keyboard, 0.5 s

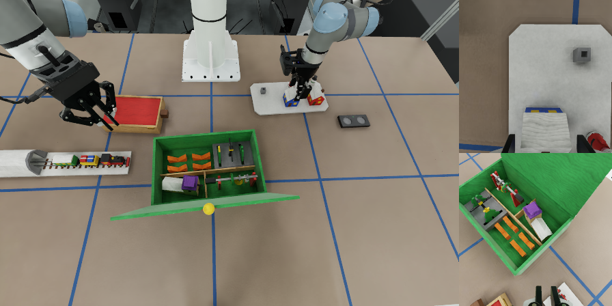R -283 454 285, 27 94 -20, -61 1 -79, 15. L 298 639 573, 0 100 0, -11 0 99, 76. Camera 707, 4 91 42, 100 -5 0

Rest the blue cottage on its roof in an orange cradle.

L> a1 f5
